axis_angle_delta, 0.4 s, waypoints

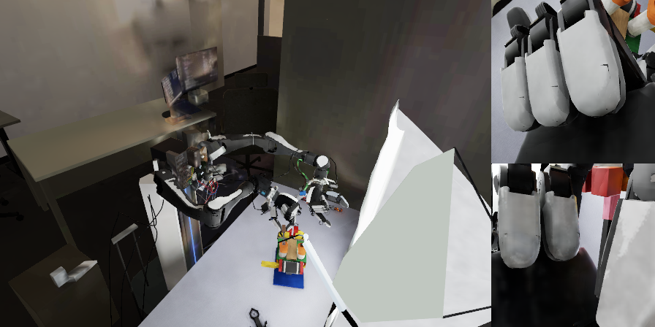R 458 15 233, 28 -57 -77, -88 -47 3, 13, tips 33 94 73, 35 54 77, 22 77 10, 38 76 -3, 52 74 -17. L 629 168 277, 86 -3 -51, -33 -80 -50, 89, tips 27 -126 77, 28 -11 81, 21 -71 12, 35 -70 -1, 51 -70 -13. Camera 782 -809 1092, -45 72 -53, 85 53 0

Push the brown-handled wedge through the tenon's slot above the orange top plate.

right position: 0.3 -0.8 0.0; rotation: -0.49 0.87 -0.05 0.5; gripper: 0.0; thumb: 0.0 0.0 0.0; index: 0.0 0.0 0.0; middle: 0.0 0.0 0.0; ring: 0.0 0.0 0.0
left position: 0.0 0.0 0.0; rotation: 0.59 -0.33 0.73 0.1; gripper: 9.4; thumb: 0.0 0.0 0.0; index: 0.0 0.0 0.0; ring: 0.0 0.0 0.0
